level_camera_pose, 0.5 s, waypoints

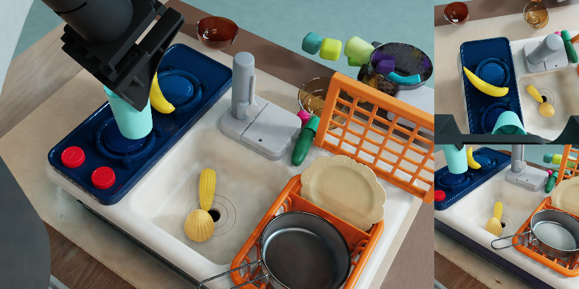R -104 403 365, 33 90 27, 70 -4 -71, 45. Camera 552, 0 81 59, 100 0 0
R474601341533590527570496429045

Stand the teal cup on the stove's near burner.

R471603345531590530572499431039
